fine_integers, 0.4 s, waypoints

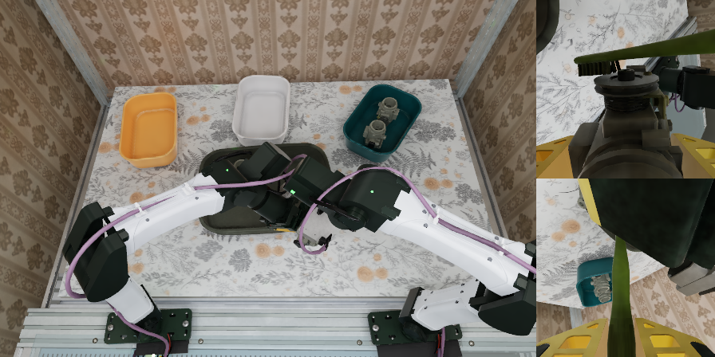R 214 -116 268, 61 -3 -79, 43 85 31, 16. L 173 -60 176, -21 -69 -69, -35 -61 71, 59. Camera -154 -19 956, 50 4 -86, 1 -100 -5
21428,-11621,26806,6982,23946,2029,1577,17340,-6031,17607,22757,-5249,-697,5922

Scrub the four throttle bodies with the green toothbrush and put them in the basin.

20447,-13166,29760,7211,23426,3570,0,17324,-6010,17592,22762,-5247,-704,1822
